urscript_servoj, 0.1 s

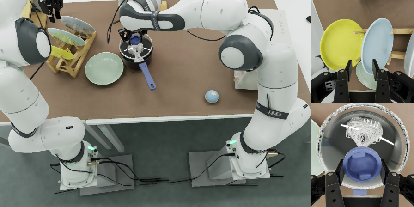R joints 29 34 23 -78 -13 109 34, 490 105 134, 0 0 -100, 34 -94 0, 58. L joints 2 15 -9 -81 10 74 -73, 533 453 261, -40 13 -91, 86 -29 -43, 42. Camera -234 23 988, 41 0 -91, -4 -100 -2
servoj([0.5119, 0.5893, 0.3943, -1.3567, -0.2326, 1.9073, 0.5910]) # right
rq_move(86) # right
servoj([0.0367, 0.2698, -0.1497, -1.4201, 0.1758, 1.2930, -1.2686]) # left
rq_move(132) # left

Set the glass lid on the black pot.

servoj([0.5082, 0.5830, 0.3954, -1.3951, -0.2328, 1.9399, 0.5930]) # right
rq_move(205) # right
servoj([0.0379, 0.2642, -0.1495, -1.4285, 0.1716, 1.2970, -1.2684]) # left
rq_move(133) # left
